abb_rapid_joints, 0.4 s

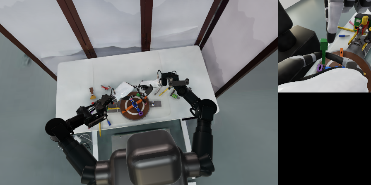R joints 76 -16 17 51 -38 46 -11, 420 1 206, -67 62 -42, 74 63 -25, 4, tips -28 138 180, -33 160 188, -34 130 137, -57 133 135, -75 133 133. L joints -78 39 1 -98 72 11 7, 422 24 242, -12 -64 -76, 65 -63 43, 34, tips 49 125 183, 55 174 190, 48 129 136, 70 130 131, 89 132 128. Camera 40 19 1244, 36 -2 -93, -8 -100 -2
T_ROB_R: MoveAbsJ [75.5,-15.6,16.5,50.5,-38.3,45.9,-10.7], vmax, fine, tool0;
T_ROB_R: g_MoveTo 3.9;
T_ROB_R: Set_thumb [-27.6,137.6,179.7];
T_ROB_R: Set_index [-33.0,159.8,187.5];
T_ROB_R: Set_middle [-34.4,130.3,137.1];
T_ROB_R: Set_ring [-57.1,132.6,135.4];
T_ROB_R: Set_little [-75.4,132.6,133.3];
T_ROB_L: MoveAbsJ [-78.1,38.8,0.9,-98.0,72.5,11.3,6.7], vmax, fine, tool0;
T_ROB_L: g_MoveTo 34.0;
T_ROB_L: Set_thumb [48.7,124.9,183.0];
T_ROB_L: Set_index [54.7,174.3,190.2];
T_ROB_L: Set_middle [47.9,129.1,135.6];
T_ROB_L: Set_ring [69.5,130.2,131.0];
T_ROB_L: Set_little [88.6,132.1,128.1];

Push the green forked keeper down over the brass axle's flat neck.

T_ROB_R: MoveAbsJ [75.8,-15.7,16.4,50.7,-38.1,45.6,-10.8], vmax, fine, tool0;
T_ROB_R: g_MoveTo 0.0;
T_ROB_R: Set_thumb [-27.7,137.4,179.8];
T_ROB_R: Set_index [-33.1,160.2,187.7];
T_ROB_L: g_MoveTo 31.3;
T_ROB_L: Set_thumb [48.8,124.8,183.0];
T_ROB_L: Set_index [54.7,174.6,190.2];
T_ROB_L: Set_ring [69.5,130.2,130.9];
